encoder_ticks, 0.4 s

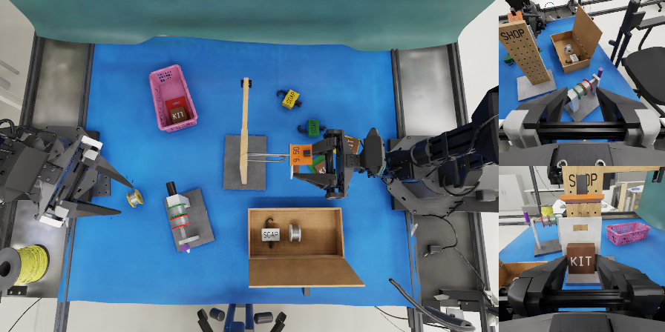R joints 1 11 76 -1 -88 3, -4 -126 134, -1 100 -1, 100 1 -2, 37. L joints -19 -57 62 -4 16 3, -94 213 248, -31 -84 -44, -94 35 1, 43. Camera -132 -15 771, 19 0 -98, 2 -100 1
2060,2175,2908,2037,1041,2083,37,1833,1402,2757,2004,2225,2087,43

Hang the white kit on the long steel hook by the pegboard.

2059,2195,2899,2049,1003,2074,26,1833,1402,2757,2004,2225,2087,43
